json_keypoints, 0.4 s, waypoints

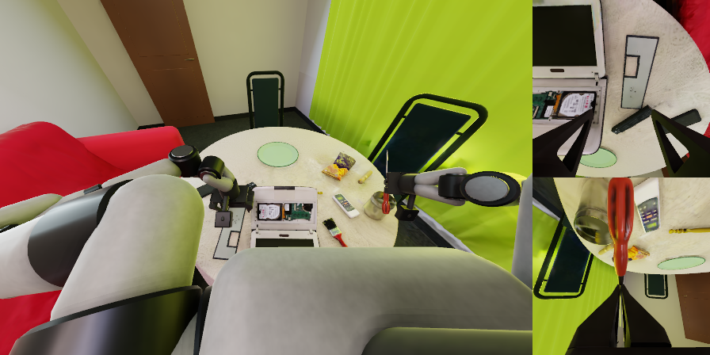R 416 -359 212, 70 -13 -70, 12 99 -6, 3. L 344 173 156, 0 -2 -100, 2 100 -2, 89. Base. Camera 61 61 602, 70 1 -71, 0 -100 -1
{"right": {"points": [331.8, -343.9, 296.3, 414.7, -370.2, 212.8, 417.5, -347.6, 211.5]}, "left": {"points": [343.5, 175.2, 276.2, 345.3, 227.5, 155.2, 342.9, 118.3, 157.2]}, "base": [0.0, 0.0, 0.000]}

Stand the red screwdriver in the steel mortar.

{"right": {"points": [360.4, -414.6, 273.8, 463.3, -450.9, 222.9, 468.1, -431.5, 222.8]}, "base": [-0.1, 0.0, 0.000]}
